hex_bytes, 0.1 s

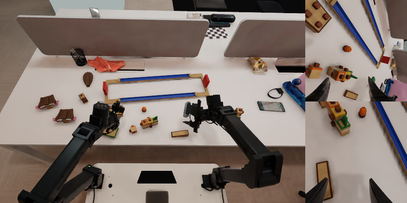R 194 781 394, -64 72 28, 23 -17 96, 54. L -142 727 385, 35 64 68, 39 -76 52, 54. Camera 915, 2 85 53, 100 -2 0

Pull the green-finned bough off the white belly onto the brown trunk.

81A8248758CE8557AC6327BC82C84285D7C6730638
